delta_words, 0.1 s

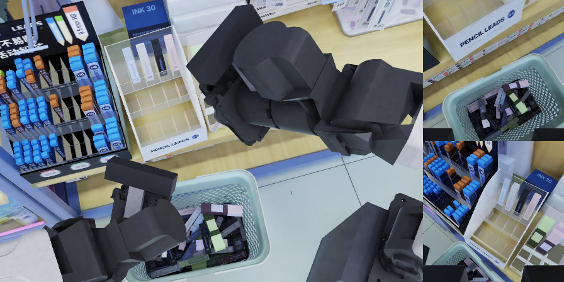R 17 581 265, -61 67 43, 58 1 82, 11. L -101 754 146, 18 80 57, 96 -2 -28, 21. Camera 775, 0 93 37, 100 0 0

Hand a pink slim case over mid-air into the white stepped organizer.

R left 10 down 11 away 14 tipnear 4 cw 9 tipright 5 close 11 L right 13 down 20 near 3 tipnear 8 ccw 13 open 1
